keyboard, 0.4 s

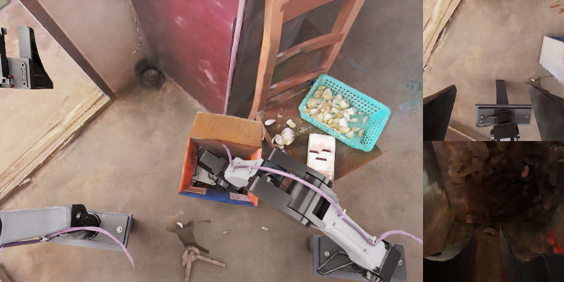R 44 926 105, -8 100 -2, 15 3 99, 26. L -383 427 254, 5 89 46, 100 -1 -10, 87. Camera 735, -4 96 28, 100 4 0

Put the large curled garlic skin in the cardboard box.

R> d1 w1 i1
